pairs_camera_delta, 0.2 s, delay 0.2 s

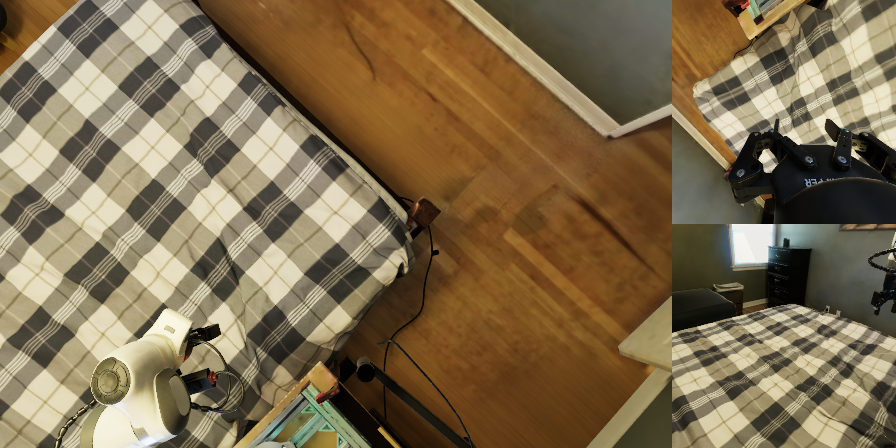R -328 262 994, 8 5 100, -95 30 6, 81. Camera 1445, 0 -7 -100

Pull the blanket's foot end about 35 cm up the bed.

position x=+95 y=-63 z=+78 rotation rx=+0.8 ry=+0.4 rz=+25.1 grip=-8
